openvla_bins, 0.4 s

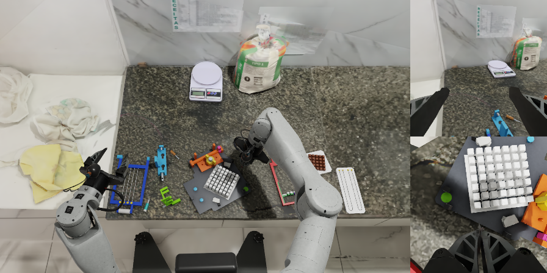R 150 115 1249, -24 62 74, -82 -54 19, 0. L -305 56 1057, 26 -70 66, 96 23 -13, 82. Camera 1236, 2 -47 -88

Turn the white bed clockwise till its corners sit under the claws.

124 130 133 128 128 108 0 128 128 128 128 128 128 255
